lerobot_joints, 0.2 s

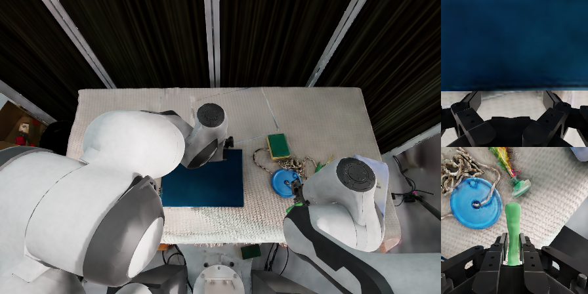R joints 17 -15 -17 -168 -10 154 17, 330 -237 108, 0 0 -100, -80 -60 0, 16. L joints -17 31 -3 -126 18 164 96, 538 49 11, 14 1 -99, -6 100 1, 85. Camera 195 5 869, 37 2 -93, 6 -100 0
{"right_j1.pos": 16.6, "right_j2.pos": -14.7, "right_j3.pos": -16.9, "right_j4.pos": -168.4, "right_j5.pos": -9.8, "right_j6.pos": 153.9, "right_j7.pos": 17.3, "right_grip.pos": 18, "left_j1.pos": -16.5, "left_j2.pos": 30.9, "left_j3.pos": -3.3, "left_j4.pos": -126.2, "left_j5.pos": 17.6, "left_j6.pos": 163.6, "left_j7.pos": 95.7, "left_grip.pos": 100}

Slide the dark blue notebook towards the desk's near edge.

{"right_j1.pos": 16.6, "right_j2.pos": -14.7, "right_j3.pos": -16.9, "right_j4.pos": -168.4, "right_j5.pos": -9.8, "right_j6.pos": 154.0, "right_j7.pos": 17.3, "right_grip.pos": 0, "left_j1.pos": -19.7, "left_j2.pos": 24.4, "left_j3.pos": -1.5, "left_j4.pos": -137.6, "left_j5.pos": 19.7, "left_j6.pos": 168.3, "left_j7.pos": 91.5, "left_grip.pos": 100}
